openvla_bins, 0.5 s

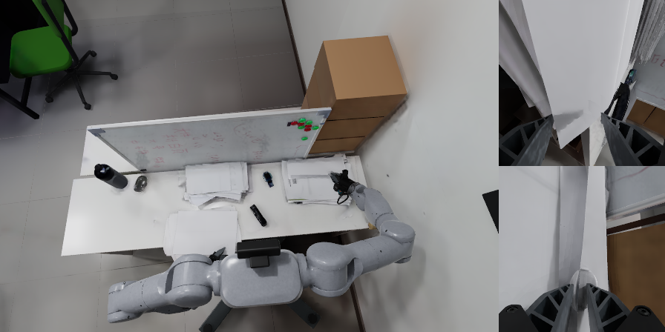R 426 45 1359, -42 -44 79, -3 -86 -50, 9. L -117 419 1274, 52 -51 69, 1 -80 -60, 44. Camera 1357, -1 -34 -94

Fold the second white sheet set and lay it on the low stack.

128 128 128 128 128 128 0 128 136 131 129 128 128 0
